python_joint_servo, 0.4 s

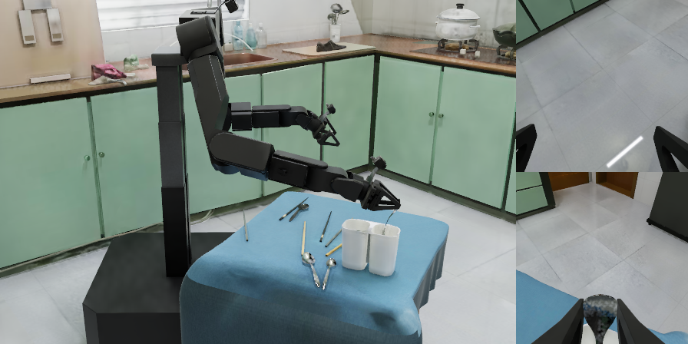R joints -18 36 3 -58 -33 11 11, 661 -507 208, 93 -9 -36, -9 -100 2, 26. L joints 6 -8 0 86 0 0 -36, 604 268 159, 82 9 -56, 0 -99 -15, 99. Torso joints 115. Base. Camera 261 -2027 856, 2 94 -34, 100 -2 0
right.servo_j([-0.314, 0.635, 0.055, -1.010, -0.579, 0.190, 0.191])
right.gripper.move(0.026)
left.servo_j([0.097, -0.145, -0.004, 1.505, -0.006, -0.006, -0.632])
left.gripper.move(0.099)
torso.move(0.115)
base.move(0.000, 0.000, 0.000)

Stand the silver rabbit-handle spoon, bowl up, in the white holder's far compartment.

right.servo_j([-0.322, 0.604, 0.053, -0.916, -0.554, 0.218, 0.115])
right.gripper.move(0.023)
